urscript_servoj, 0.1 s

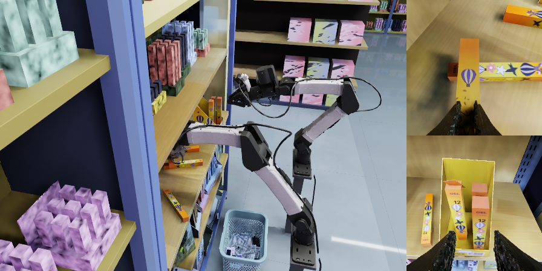R joints -3 54 49 -15 -3 -4, 344 -240 155, 93 0 -36, 1 -100 4, 38. L joints -7 130 123 -51 40 47, 531 61 48, 32 -68 -66, -91 -42 0, 12. Camera 147 1055 783, 21 -82 -53, -97 -24 0
servoj([-0.0544, 0.9500, 0.8508, -0.2648, -0.0483, -0.0647]) # right
rq_move(151) # right
servoj([-0.1166, 2.2735, 2.1404, -0.8837, 0.6948, 0.8146]) # left
rq_move(222) # left

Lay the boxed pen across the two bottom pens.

servoj([-0.0594, 0.9405, 0.8458, -0.2533, -0.0269, -0.0807]) # right
rq_move(153) # right
servoj([-0.1166, 2.2735, 2.1404, -0.8821, 0.6948, 0.8146]) # left
rq_move(255) # left
